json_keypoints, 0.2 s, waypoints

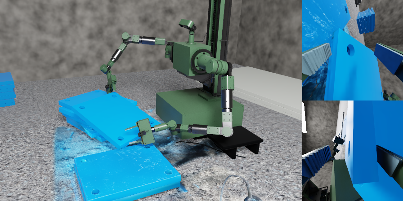R 537 -284 279, 8 91 -40, 24 -41 -88, 86. L 559 279 175, 91 -30 -28, 19 -31 93, 86. Camera 938 1742 965, -32 -88 -34, -94 34 0
{"right": {"points": [527.2, -393.5, 326.4, 524.4, -262.3, 325.2, 550.2, -305.4, 231.9]}, "left": {"points": [450.1, 314.7, 209.1, 569.3, 262.3, 224.5, 549.6, 295.4, 125.8]}}

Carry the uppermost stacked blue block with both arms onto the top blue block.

{"right": {"points": [527.2, -391.0, 327.5, 524.3, -259.9, 325.9, 550.0, -303.2, 232.8]}, "left": {"points": [450.1, 314.9, 208.9, 569.3, 262.3, 224.4, 549.7, 295.4, 125.7]}}
